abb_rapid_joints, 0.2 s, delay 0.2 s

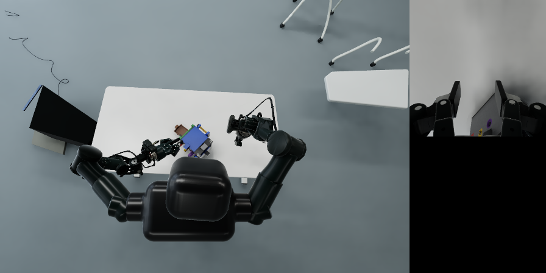R joints 112 -29 -53 85 -102 18 32, 378 -232 171, 9 10 -99, -98 19 -7, 45. L joints -62 42 31 -107 86 44 2, 340 91 190, 59 -73 -35, -63 -69 36, 28. Camera 10 -45 1283, 31 0 -95, 2 -100 1
T_ROB_R: MoveAbsJ [112.4,-28.5,-53.2,85.3,-102.5,18.1,32.3], vmax, fine, tool0;
T_ROB_R: g_MoveTo 45.1;
T_ROB_L: MoveAbsJ [-62.0,42.1,30.8,-106.6,85.9,43.7,1.8], vmax, fine, tool0;
T_ROB_L: g_MoveTo 28.3;

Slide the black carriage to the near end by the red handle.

T_ROB_R: g_MoveTo 46.2;
T_ROB_L: MoveAbsJ [-44.5,42.6,20.9,-97.9,95.1,44.5,-1.5], vmax, fine, tool0;
T_ROB_L: g_MoveTo 28.1;
